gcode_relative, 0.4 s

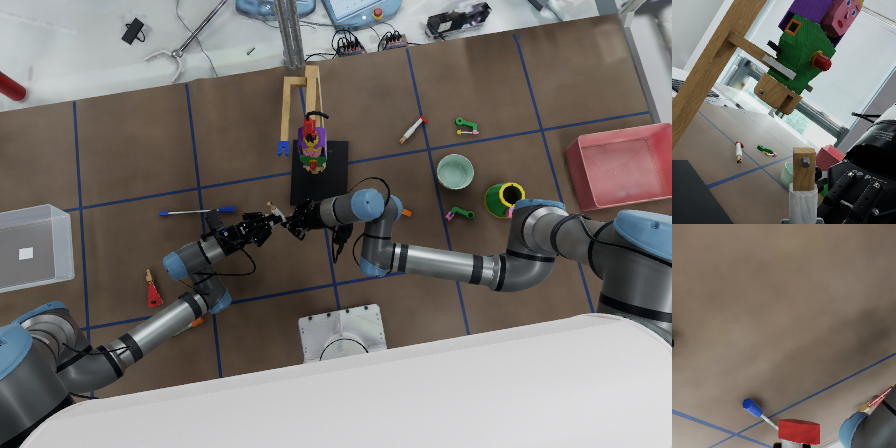R 398 101 168, 11 74 -66, -85 41 33, 13. L 412 126 198, 30 -95 -11, -77 -31 56, 16. Camera 155 -8 1347, 18 -3 -98, -18 -98 -1

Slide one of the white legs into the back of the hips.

T1 G91 G1 X0.0 Y0.0 Z0.0 A0.0 B0.0 C0.0 S0.4
T2 G91 G1 X0.0 Y0.0 Z0.0 A0.0 B0.0 C0.0 S31.8
